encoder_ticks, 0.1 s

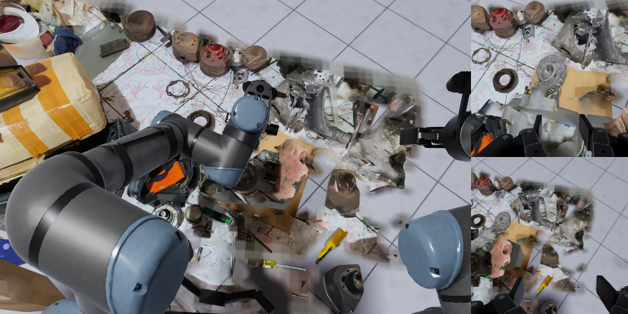R joints -71 -54 -113 -78 81 15, 373 -362 666, 44 -2 -90, 1 -100 3, 87. L joints -113 -111 -112 -22 98 -10, 554 -34 356, 43 -3 -90, -18 -98 -5, 49. Camera 11 -25 1280, 43 3 -90, 8 -100 1
1236,1432,764,1155,2967,2222,87,764,780,771,1794,3159,1935,49

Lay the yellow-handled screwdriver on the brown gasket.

1236,1432,764,1155,2967,2222,87,684,955,601,1884,3193,1905,48
